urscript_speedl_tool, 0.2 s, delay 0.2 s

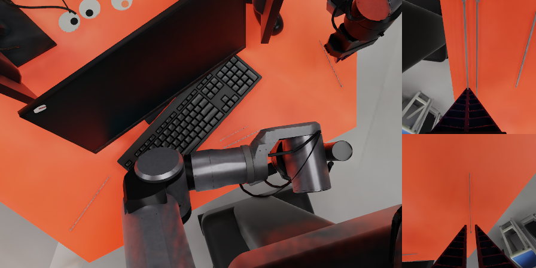R 362 810 284, 3 100 -8, 92 0 39, 16. L 203 849 29, 1 100 1, -45 -1 89, 1. Camera 866, 0 99 10, 100 0 0

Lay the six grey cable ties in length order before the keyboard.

speedl(in_tool([0.000, 0.000, 0.000, 0.00, 0.00, 0.00]), a=5) # right
rq_move(215) # right
speedl(in_tool([-0.001, 0.007, -0.006, 0.00, 0.00, 0.00]), a=5) # left
rq_move(215) # left
